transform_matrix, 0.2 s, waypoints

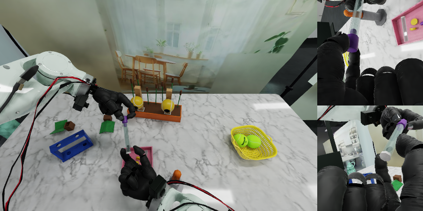R 345 82 223, 87 19 45, -4 -89 45, 33, tips 1 -121 200, -1 -165 191, -10 -130 105, 7 -131 92, 23 -123 99. L 430 95 267, -77 -61 -16, 49 -41 -77, 13, tips -16 133 203, -26 159 188, -21 130 100, -12 126 85, 11 123 92. Camera 170 -11 611, 68 0 -74, 0 -100 0
right matrix: -0.492 -0.038 0.869 0.345 0.409 -0.892 0.192 0.082 0.768 0.450 0.455 0.223; gripper: 0.033; thumb: 0.001 -0.121 0.200; index: -0.001 -0.165 0.191; middle: -0.010 -0.130 0.105; ring: 0.007 -0.131 0.092; little: 0.023 -0.123 0.099
left matrix: -0.407 0.487 -0.773 0.430 0.675 -0.410 -0.613 0.095 -0.615 -0.771 -0.163 0.267; gripper: 0.013; thumb: -0.016 0.133 0.203; index: -0.026 0.159 0.188; middle: -0.021 0.130 0.100; ring: -0.012 0.126 0.085; little: 0.011 0.123 0.092

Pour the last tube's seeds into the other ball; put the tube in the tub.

right matrix: -0.493 -0.044 0.869 0.357 0.413 -0.891 0.188 0.085 0.766 0.451 0.458 0.227; gripper: 0.032; thumb: 0.001 -0.122 0.200; index: 0.000 -0.164 0.191
left matrix: -0.409 0.489 -0.770 0.430 0.674 -0.408 -0.616 0.094 -0.616 -0.771 -0.163 0.268; gripper: 0.000
